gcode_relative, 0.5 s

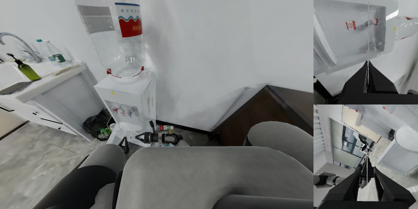R 313 190 563, 4 100 0, 45 -2 -89, 35. L 306 275 556, 88 -17 44, -45 2 89, 2. Base. Camera 63 60 1132, 70 1 -72, 0 -100 -1

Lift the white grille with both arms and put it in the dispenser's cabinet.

T1 G91 G1 X15.3 Y-70.8 Z11.5 A0.1 B-0.5 C-1.7 S34.7
T2 G91 G1 X0.0 Y0.0 Z0.0 A0.0 B0.0 C0.0 S0.0
M100 (base) 0.0 0.0 0.1
